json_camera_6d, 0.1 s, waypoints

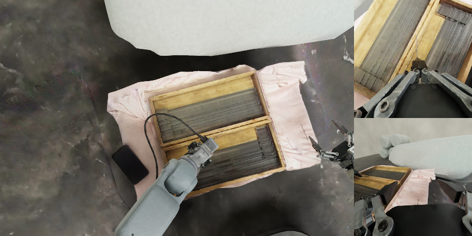R 503 36 1061, -54 -77 34, 83 -54 8, 101. L 114 100 1122, 37 -22 90, 67 73 -9, 1. Camera 1188, 1 -13 -99
{"right": {"position": [0.503, 0.036, 1.061], "rotation": [-0.123, -0.333, -0.935, 0.835, -0.544, 0.084], "gripper": 0.101}, "left": {"position": [0.114, 0.100, 1.122], "rotation": [0.642, -0.642, -0.420, 0.674, 0.733, -0.091], "gripper": 0.001}}

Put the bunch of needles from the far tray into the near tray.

{"right": {"position": [0.503, 0.036, 1.061], "rotation": [-0.123, -0.333, -0.935, 0.835, -0.544, 0.084], "gripper": 0.101}, "left": {"position": [0.118, 0.104, 1.130], "rotation": [0.727, -0.536, -0.429, 0.551, 0.828, -0.101], "gripper": 0.000}}
